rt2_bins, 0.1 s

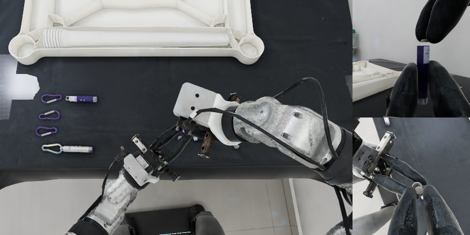R 279 -63 170, 22 52 -82, 91 -40 -1, 7. L 277 -49 132, 55 -76 35, -81 -58 1, 12. Camera 149 -8 719, 26 -5 -96, -11 -99 3

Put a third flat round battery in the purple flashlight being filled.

0 128 128 128 128 128 128 244 128 128 128 128 128 128 255
